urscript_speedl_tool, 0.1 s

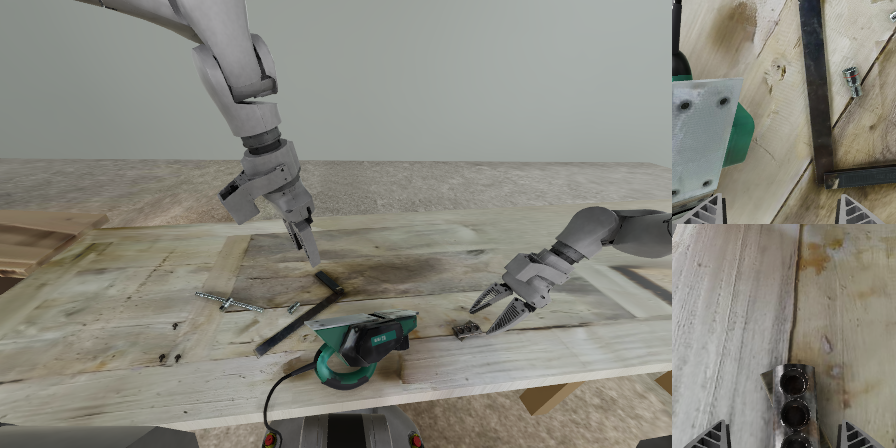R 403 558 395, -54 84 -12, -19 1 98, 58. L -62 323 395, 20 97 14, -57 0 82, 59. Base. Camera 611, 0 54 84, 100 -1 0

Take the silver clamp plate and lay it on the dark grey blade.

speedl(in_tool([0.046, -0.011, -0.212, 0.02, -0.03, -0.05]), a=5) # right
rq_move(128) # right
speedl(in_tool([0.000, 0.000, 0.000, 0.00, 0.00, 0.00]), a=5) # left
rq_move(128) # left
set_base([0.000, 0.000, 0.00])
